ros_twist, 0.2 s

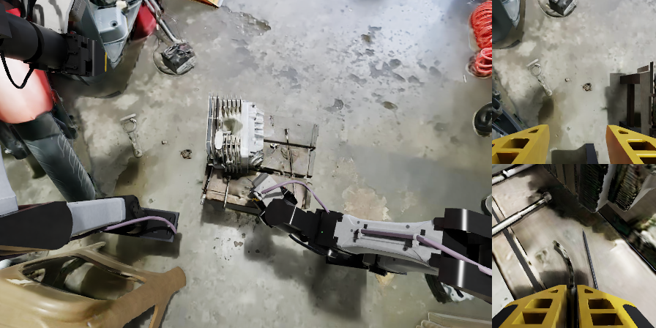R 114 -13 356, 46 59 -66, 79 -62 0, 6. L 279 359 640, 48 1 -88, -1 -100 -2, 40. Camera -14 9 1054, 29 4 -96, 13 -99 0

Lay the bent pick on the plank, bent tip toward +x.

right_twist: {linear: {x: -0.028, y: 0.011, z: 0.046}, angular: {x: -0.30, y: 0.29, z: -0.43}}
right_gripper: {position: 0.000}
left_twist: {linear: {x: 0.000, y: 0.000, z: 0.000}, angular: {x: 0.00, y: 0.00, z: 0.00}}
left_gripper: {position: 0.040}
